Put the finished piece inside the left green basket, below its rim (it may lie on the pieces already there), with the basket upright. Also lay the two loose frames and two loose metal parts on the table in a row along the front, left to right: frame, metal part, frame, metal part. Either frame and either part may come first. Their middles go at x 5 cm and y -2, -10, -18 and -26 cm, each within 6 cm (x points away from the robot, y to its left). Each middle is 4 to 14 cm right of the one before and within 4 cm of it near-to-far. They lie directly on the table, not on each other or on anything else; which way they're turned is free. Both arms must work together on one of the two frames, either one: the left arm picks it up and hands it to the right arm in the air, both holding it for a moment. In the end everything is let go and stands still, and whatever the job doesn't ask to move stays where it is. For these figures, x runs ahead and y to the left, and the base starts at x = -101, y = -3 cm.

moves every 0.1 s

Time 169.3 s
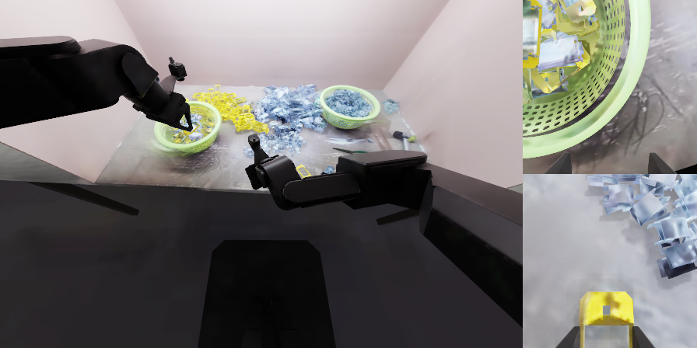C560 R496608313476583550589500545026e577569295 L445575330510597523592499461041e379512275

R501506496498500499518
R500506496498500499518
R500506497498500500514e501507495
R500505498e501507495
R501505497
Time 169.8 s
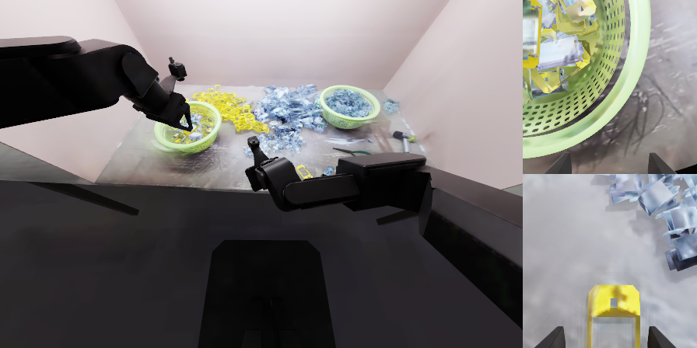C560 R496609311475584548589500546043e577570295 L445575330510597523592499461041e379512275

R501502499
hold
hold
hold
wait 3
R500494501
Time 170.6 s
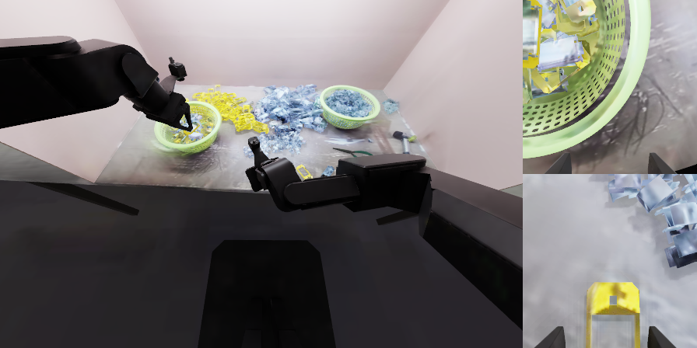C560 R496609311476585547589500545043e577569295 L445575330510597523592499461041e379512275

R500488500
R503473501502499500500
R506459501503497501500
R515453499504494502500
R525456495504493501500
